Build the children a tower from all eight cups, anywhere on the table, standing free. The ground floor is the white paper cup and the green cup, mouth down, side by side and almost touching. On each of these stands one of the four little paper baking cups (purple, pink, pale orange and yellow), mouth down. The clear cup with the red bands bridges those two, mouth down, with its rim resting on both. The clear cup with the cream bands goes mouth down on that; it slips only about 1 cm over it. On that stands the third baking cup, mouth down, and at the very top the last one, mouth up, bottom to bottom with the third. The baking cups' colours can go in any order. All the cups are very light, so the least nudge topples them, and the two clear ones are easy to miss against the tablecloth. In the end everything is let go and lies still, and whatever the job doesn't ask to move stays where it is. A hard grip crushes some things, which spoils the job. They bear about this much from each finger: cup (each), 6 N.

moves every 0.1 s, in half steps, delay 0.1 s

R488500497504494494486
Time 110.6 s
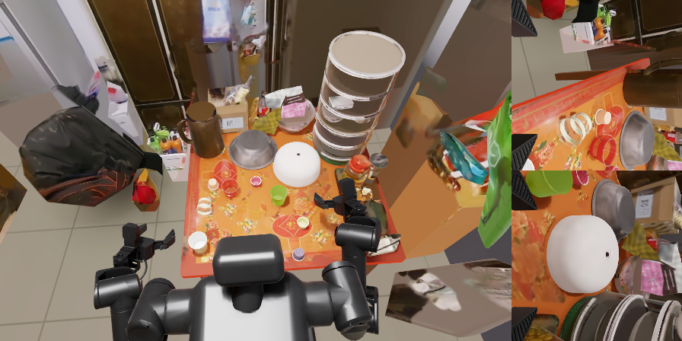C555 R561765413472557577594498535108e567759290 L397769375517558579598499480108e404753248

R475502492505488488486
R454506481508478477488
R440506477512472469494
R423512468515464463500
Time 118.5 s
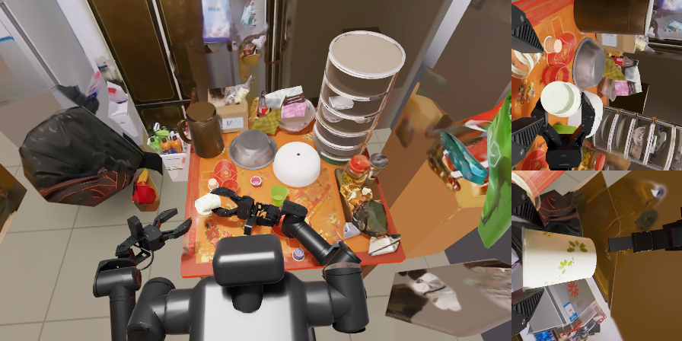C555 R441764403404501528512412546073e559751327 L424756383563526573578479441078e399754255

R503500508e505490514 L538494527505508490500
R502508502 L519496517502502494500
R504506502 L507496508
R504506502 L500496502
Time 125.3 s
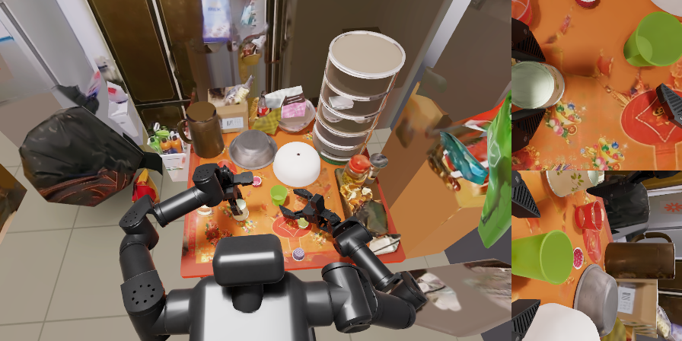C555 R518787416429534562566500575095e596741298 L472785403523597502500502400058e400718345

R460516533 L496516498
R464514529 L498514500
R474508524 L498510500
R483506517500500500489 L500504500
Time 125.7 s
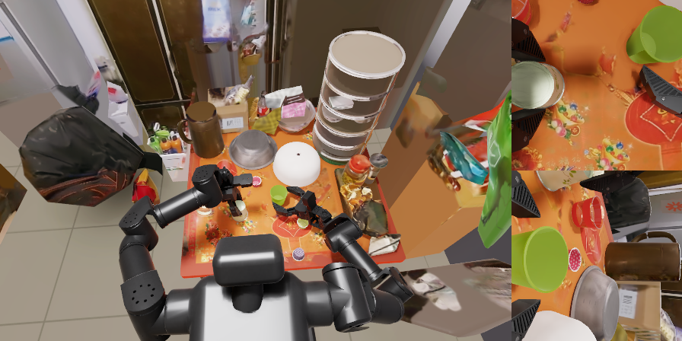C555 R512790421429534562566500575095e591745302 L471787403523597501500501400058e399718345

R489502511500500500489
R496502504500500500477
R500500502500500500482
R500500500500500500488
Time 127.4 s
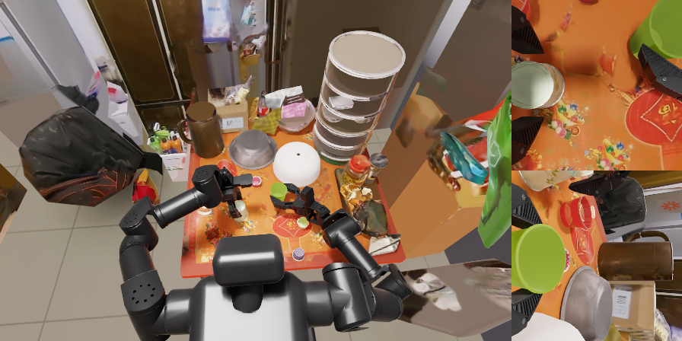C555 R510783423429533562566502575073e591745303 L472787403523597501500501400077e399718345

R517406489498510546500 L492472501
R521410482498510556500 L488454503
R518414479499508560500e465532443 L486444503
R514420473505504558500e454536445 L490436505504500496500
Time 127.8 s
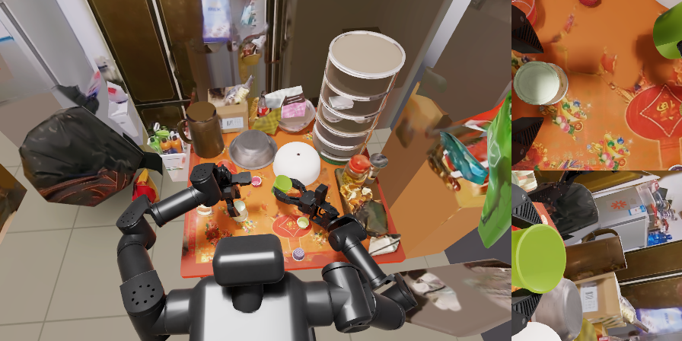C555 R513762420425505566564529571073e590747295 L469780402523597501500501400078e397716345

R512418469508500558500 L494436502504500496500
R503432466510496549500 L520444498517496481500
R499444466509496541500 L548452498529492466500
R494464470506498530500 L561466487533492457500
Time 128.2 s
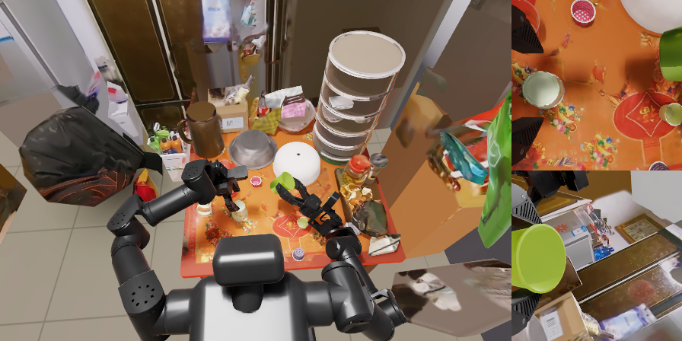C555 R513747413427476563550544575073e583752288 L472770403532594511502510401078e393716342

R492478475503498518500 L567468483534492453500
R493488485503498508500 L563470481536492451500
R496496494e488506495 L559472481538492453500
Re490506497 L553472482539492455500
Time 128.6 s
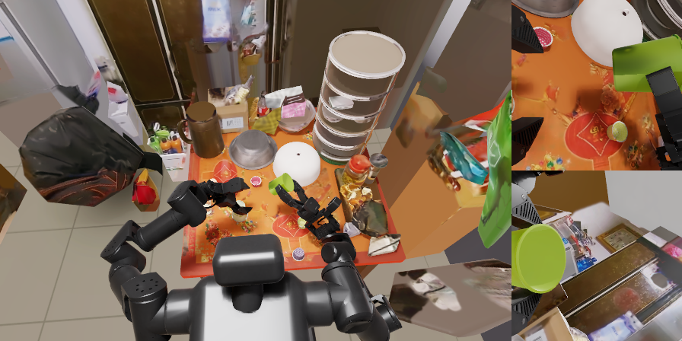C555 R512743409429466562544547577073e580754285 L485763402558573537516535408078e387733326

L549472482539494455500
L539472487539494457505
L535474487537492459505
L528478494531492465500
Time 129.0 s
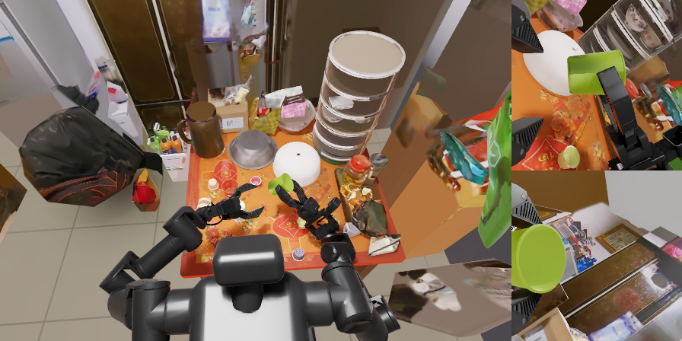C555 R512743409429466562544547577073e579754284 L496754400574531560537555425081e386747306

L524482496528496470500
L519488507518496479500
L517500513509498487500
L511498509506500496500
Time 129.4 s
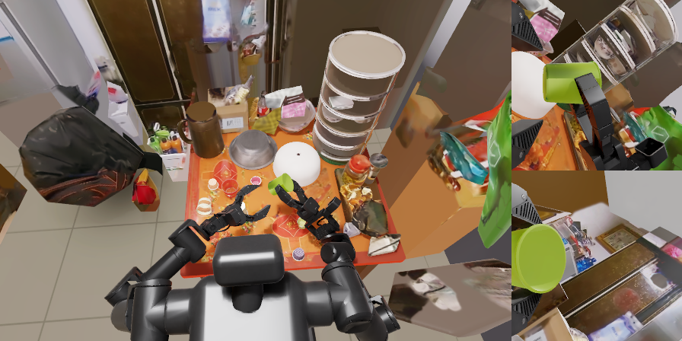C555 R512743409429466562544547577073e579754284 L501750400576509564548559435082e389752300

L502502506
hold
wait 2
L509498511
L520498521
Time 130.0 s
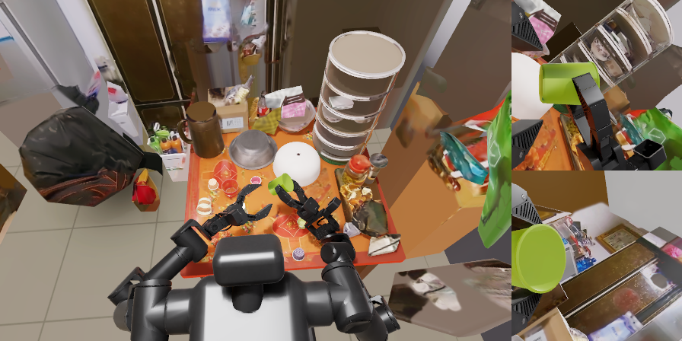C555 R512743409429466562544547577073e579754284 L502751402576508565548559436082e392753301

L532500528500500498495
L539504535500500500495
L536504529500500500493
L528502524500500500495
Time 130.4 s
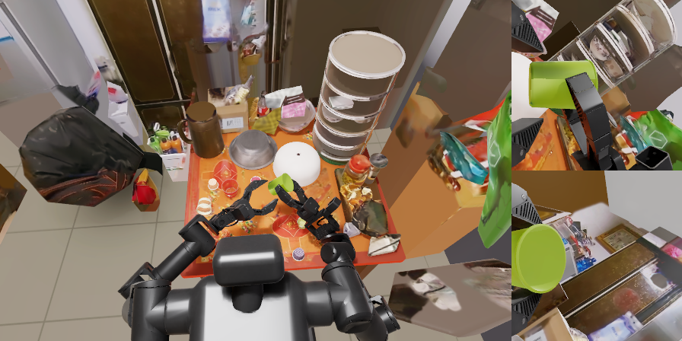C555 R512743409429466562544547577073e579754284 L508751407576508565549559436079e398755305

L517504515500500500494
L509502511500500500495
L504500506500500500487
L502498502500500500489
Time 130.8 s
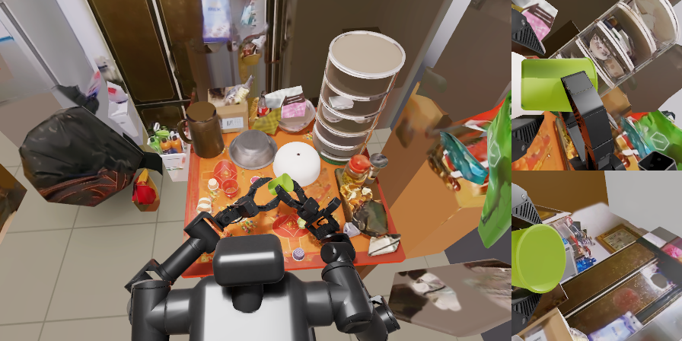C555 R512743409429466562544547577073e579754284 L511751410576508565549559436070e401755308

L500500500500500500492
hold
hold
hold
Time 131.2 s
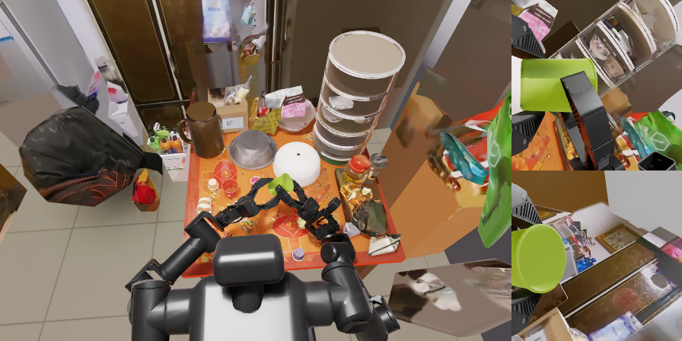C555 R512743409429466562544547577073e579754284 L511751410576508565549559436064e401755308

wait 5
R500500500500500500522
R500500500500500500522
R502500500500500500518
R502500500500500500507
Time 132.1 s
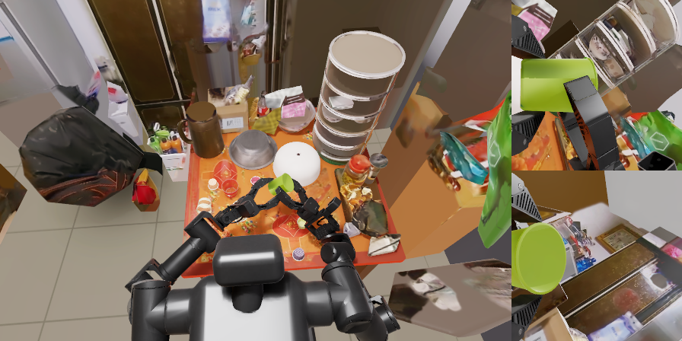C555 R512743409429466562544547577090e579754284 L512751410576508565549559436064e401755308

R511506491
R521510482
R532516473
R540518469
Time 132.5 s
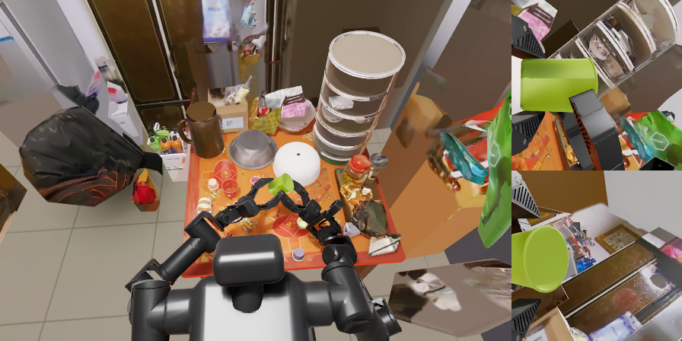C555 R515744407429465561544547577094e580753282 L512751410576508565549559436064e401755308

R542522467 L496502496506502506500
R542524467 L490504495511502513500
R547540462501504488500 L490508495520506525500
R555556460504508476500 L494508496526510530500
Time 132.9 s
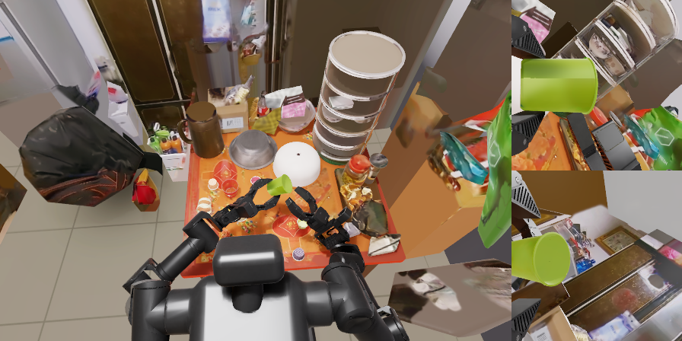C555 R522748400429466561545545577094e583750275 L510752410576509565544566439063e399754309

R557578459505510459500 L494512502533512538500
R557592459506512447500 L492518507537514543500
R557598461502510444477e519472458 L492518507539516543500
R557600463497508442477e523468460 L490520507541516543500
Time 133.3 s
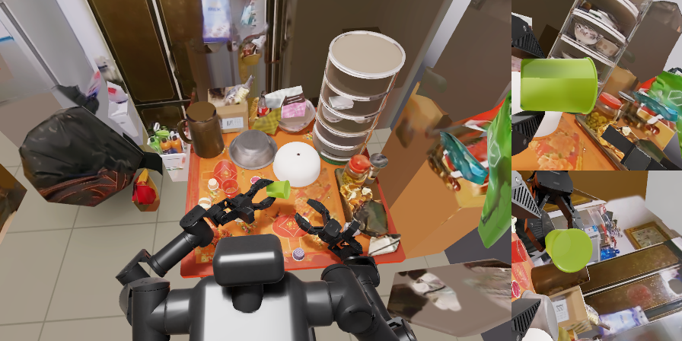C555 R533763392425485565561525576093e588745268 L508755410578515561517588456063e394748315

R561594465490504445481 L492520507541516543500
R561592461484498447492 L493520509539516543500
R552576466484494455500 L491520509539516543500
R542564473485494463500 L489520509539518543500
